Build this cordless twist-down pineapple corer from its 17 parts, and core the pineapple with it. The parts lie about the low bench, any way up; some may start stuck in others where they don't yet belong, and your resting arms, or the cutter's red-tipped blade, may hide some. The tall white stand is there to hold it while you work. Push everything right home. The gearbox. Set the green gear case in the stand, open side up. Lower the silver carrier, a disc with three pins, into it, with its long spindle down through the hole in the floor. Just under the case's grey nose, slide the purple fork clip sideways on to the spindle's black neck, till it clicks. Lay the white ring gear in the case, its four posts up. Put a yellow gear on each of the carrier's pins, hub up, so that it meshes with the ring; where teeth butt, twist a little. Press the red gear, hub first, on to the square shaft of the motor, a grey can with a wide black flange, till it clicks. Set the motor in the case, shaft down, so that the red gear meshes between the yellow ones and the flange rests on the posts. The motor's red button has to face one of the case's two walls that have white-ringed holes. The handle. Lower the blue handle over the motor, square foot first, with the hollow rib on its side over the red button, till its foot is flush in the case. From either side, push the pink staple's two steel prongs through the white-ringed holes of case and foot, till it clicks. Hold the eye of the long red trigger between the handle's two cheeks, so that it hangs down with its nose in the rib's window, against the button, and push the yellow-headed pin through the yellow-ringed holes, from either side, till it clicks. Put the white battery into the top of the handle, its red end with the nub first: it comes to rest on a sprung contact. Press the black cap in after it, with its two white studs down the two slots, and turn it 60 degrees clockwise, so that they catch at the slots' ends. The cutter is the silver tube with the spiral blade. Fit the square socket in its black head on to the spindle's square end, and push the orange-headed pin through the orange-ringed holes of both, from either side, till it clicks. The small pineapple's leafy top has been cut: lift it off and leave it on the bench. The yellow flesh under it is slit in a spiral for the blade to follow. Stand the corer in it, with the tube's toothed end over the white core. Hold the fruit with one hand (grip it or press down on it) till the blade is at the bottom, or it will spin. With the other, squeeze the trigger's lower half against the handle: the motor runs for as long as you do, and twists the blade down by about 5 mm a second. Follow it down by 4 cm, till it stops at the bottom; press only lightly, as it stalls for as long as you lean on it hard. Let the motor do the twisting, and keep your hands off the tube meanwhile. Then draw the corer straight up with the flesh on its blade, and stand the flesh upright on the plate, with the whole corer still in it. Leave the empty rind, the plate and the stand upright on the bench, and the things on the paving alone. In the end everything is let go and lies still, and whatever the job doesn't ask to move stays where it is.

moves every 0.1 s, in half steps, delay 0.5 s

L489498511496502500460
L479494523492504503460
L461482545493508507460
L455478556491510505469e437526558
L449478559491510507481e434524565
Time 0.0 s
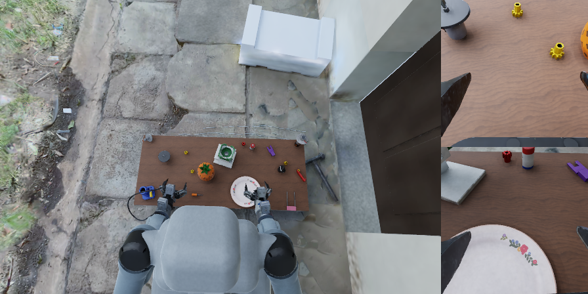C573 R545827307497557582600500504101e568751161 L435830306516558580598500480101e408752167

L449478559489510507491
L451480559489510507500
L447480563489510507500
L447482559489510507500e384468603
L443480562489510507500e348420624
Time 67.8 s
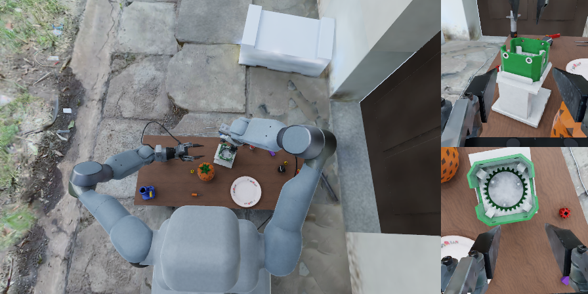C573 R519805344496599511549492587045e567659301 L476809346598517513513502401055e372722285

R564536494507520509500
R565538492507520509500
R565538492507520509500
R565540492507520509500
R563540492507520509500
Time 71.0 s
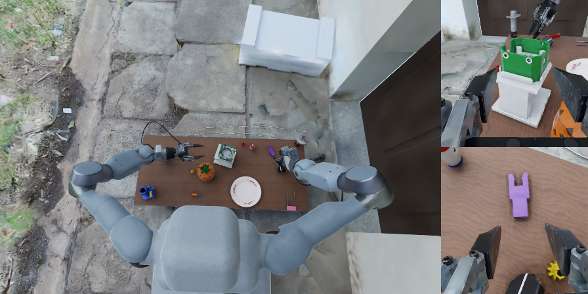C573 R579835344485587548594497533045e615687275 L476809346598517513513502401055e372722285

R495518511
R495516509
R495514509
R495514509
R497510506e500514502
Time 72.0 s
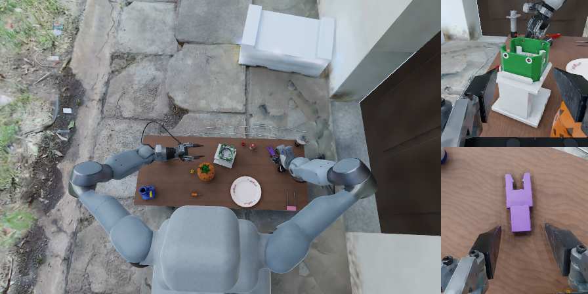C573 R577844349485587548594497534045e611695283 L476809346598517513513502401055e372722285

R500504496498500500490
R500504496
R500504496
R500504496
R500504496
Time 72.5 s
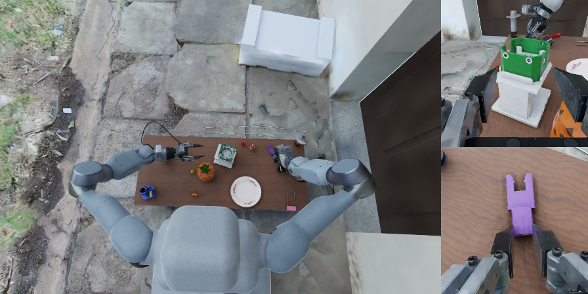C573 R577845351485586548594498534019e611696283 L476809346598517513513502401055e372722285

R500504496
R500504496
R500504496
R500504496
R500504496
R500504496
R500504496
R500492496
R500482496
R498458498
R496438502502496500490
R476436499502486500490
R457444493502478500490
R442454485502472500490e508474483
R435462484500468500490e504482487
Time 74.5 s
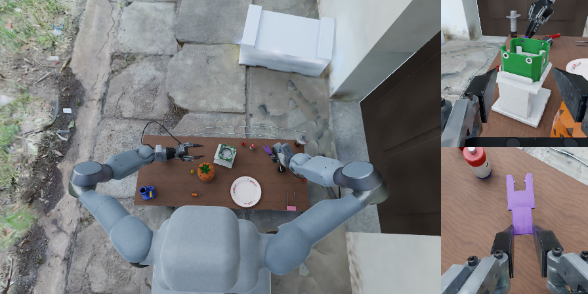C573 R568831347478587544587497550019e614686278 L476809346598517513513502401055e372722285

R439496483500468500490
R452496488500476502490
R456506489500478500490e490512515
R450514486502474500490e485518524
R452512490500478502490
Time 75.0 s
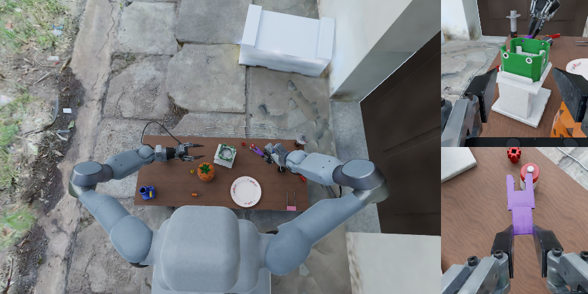C573 R555827343468587538573497569019e612683280 L476809346598517513513502401055e372722285

R463510493500482500490
R467510496502482500490
R467508494502484502490
R475506495500488500490
R477504497500490500490
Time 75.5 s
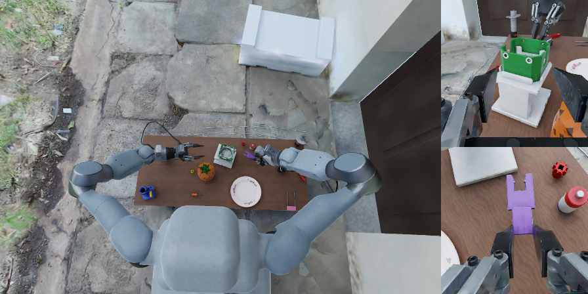C573 R542828338459587529555498583019e607684285 L476809346598517513513502401055e372722285

R482502500502492500490e497508504
R486502498502492500490e500508502
R486502498500494502490
R488502498500494502490
R486502498500492500490
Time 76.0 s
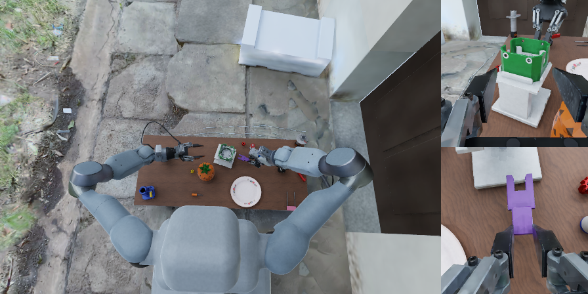C573 R535831337456587524545498589019e603686290 L476809346598517513513502401055e372722285

R488500501
R492500503
R498500502
hold
R499498504
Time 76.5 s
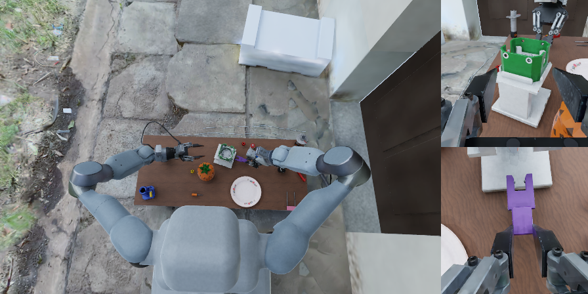C573 R532832335455587521539498592019e602687291 L476809346598517513513502401055e372722285

R499498504
hold
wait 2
R492498503
R484498504502500502490
R471498510
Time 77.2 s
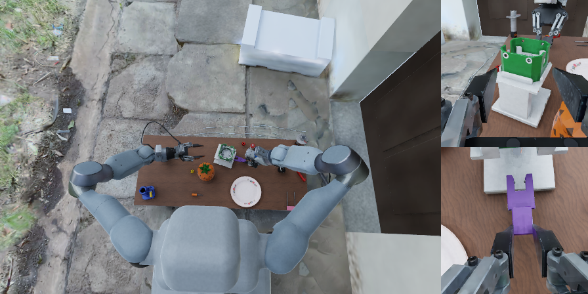C573 R531832335455587521538498592019e601687293 L476809346598517513513502401055e372722285

R459500509500504504490
R457500509
R465502506
R474500505
R485498506e502508500
R492496503e507506495
R494494503
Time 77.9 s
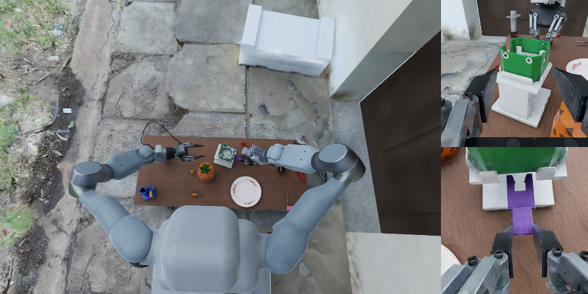C573 R525831338454586522540497592019e599688294 L476809346598517513513502401055e372722285

R492496503
R488496503
R485496506
R483496506
R483498508
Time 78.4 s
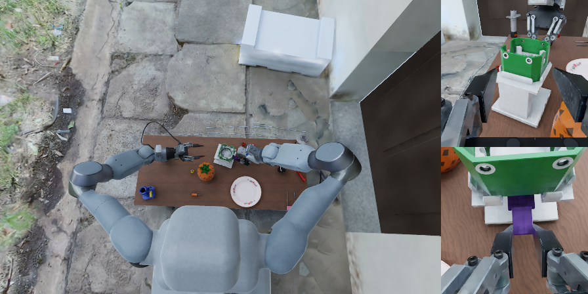C573 R521831339454586522540498592019e598690296 L476809346598517513513502401055e372722285

R483498506
R485498508
R483498506
R489498505
R494498503
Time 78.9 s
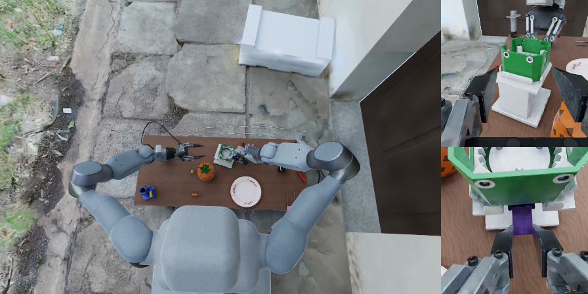C573 R518831339454586522540498592019e597690297 L476809346598517513513502401055e372722285

R496496502
R496496502
R496496502
R496498502
R496498502
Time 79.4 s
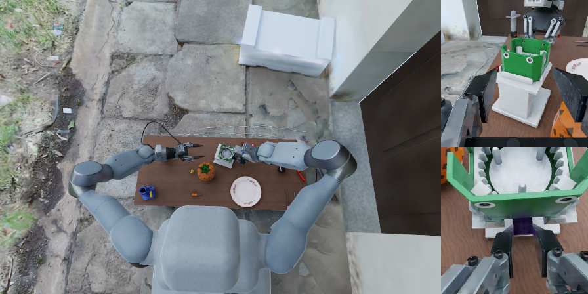C573 R516831340454586522540498592019e595691298 L476809346598517513513502401055e372722285

R496496502
R496496502
R496498502
R496498502
R496496502
R496496502
R496498502502500502517
R498498502502500502517
R500500500500500502514
R501502496500500500505
R517474492
R533446488
R533448492
R523464491e530478468
R513484490e520494481
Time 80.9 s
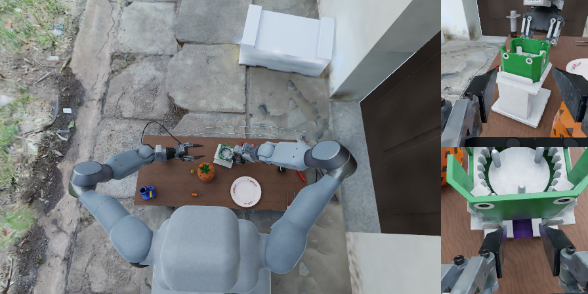C573 R515831341453585523540497592035e596690297 L476809346598517513513502401055e372722285

R504494498
hold
hold
hold
hold
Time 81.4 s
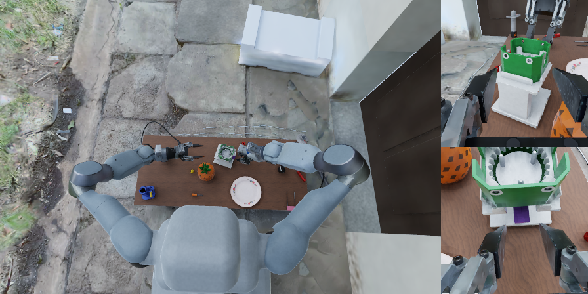C573 R521822339454586523540497592035e601684292 L476809346598517513513502401055e372722285

L494500503497498504484
L487500506495496511484
L473498511491490521488e465474462
L463498513487486528500e458464453
L462486519489484528500
L468486516488486530500
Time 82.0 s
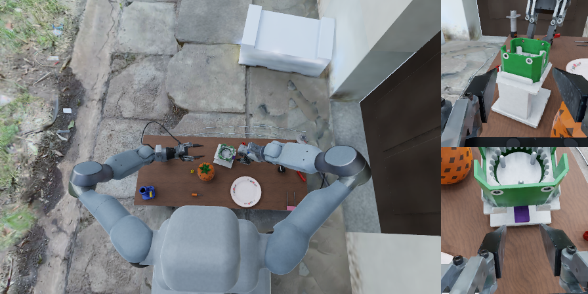C573 R521822339453585523540497592035e602684291 L475809346598518513513501401051e370721284

L465490512488486532500
L463492513488486530500
L466498504486486530500
L469502498488486532500
L481514476488486532500e489488479
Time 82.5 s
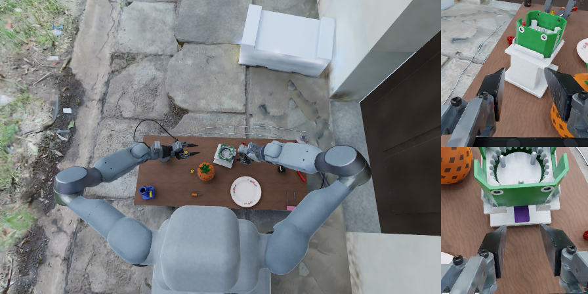C573 R521822339454585523540497592035e602684291 L464810349588544521526494404039e364713277

L489524459486486530500e492498485
L499532442485488528500
L502536437487488528500
L506524453492492517500
L508526451490494517500
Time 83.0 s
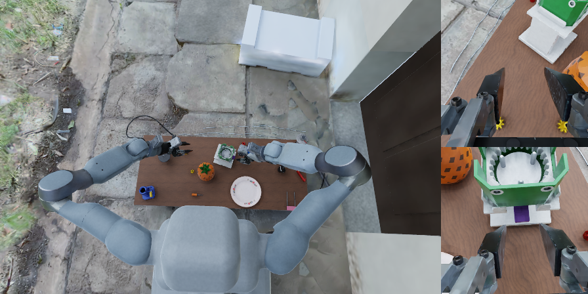C573 R521822339454585523540497592035e602684291 L453812349566570525541493409039e360706272

L495538446489490526500
L506530449490494519500
L507524457492496513500
L500522466492494515500e518492532
L502520468494494513500e521484538
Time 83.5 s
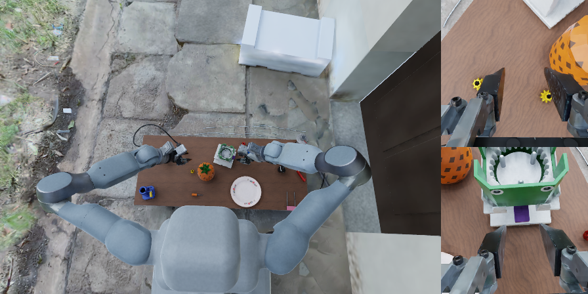C573 R521822339454586523540497592035e602684291 L450819337546586524553495416039e360706272

L499514476495498511500
L498512480495498509500
L498508486497498506500
L500508486499498506500e520476528
L500510484497498506500e525470535
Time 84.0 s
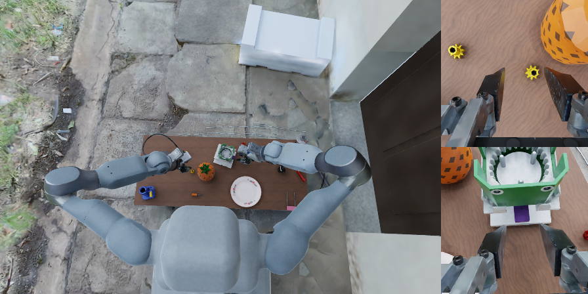C573 R521822339454586523540497592035e602684291 L451825327531593520559497420039e364706278

L496508486497500506500
L495508489499498506500
L497506490e521476526
L501504490e519476524
L496500499
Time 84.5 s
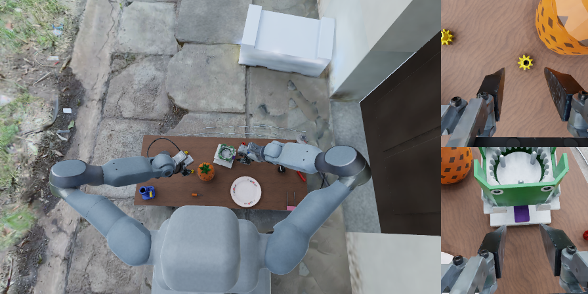C573 R521822339454586523540497592035e602684291 L450827323525595517561498421039e368703284

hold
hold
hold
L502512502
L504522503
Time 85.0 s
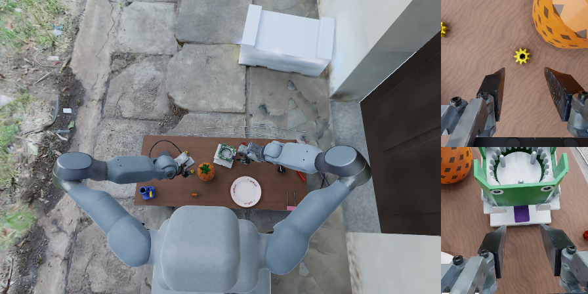C573 R521822339454586523540497592035e602684291 L450828322522596517562500422039e372699290

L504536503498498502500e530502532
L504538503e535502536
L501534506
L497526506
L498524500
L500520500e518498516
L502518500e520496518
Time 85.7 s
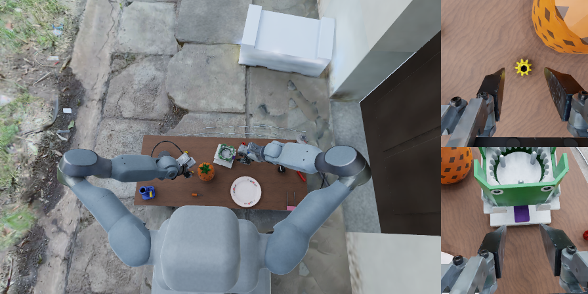C573 R521822339454586523540497592035e602684291 L452834322522596516562499422039e376700293

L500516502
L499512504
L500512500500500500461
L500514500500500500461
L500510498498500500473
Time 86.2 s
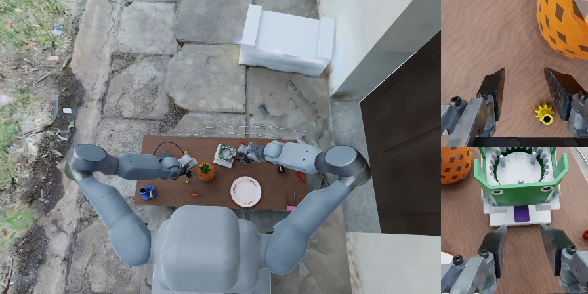C573 R521822339454586523540497592035e602684291 L452838323521596517563500422039e380702297

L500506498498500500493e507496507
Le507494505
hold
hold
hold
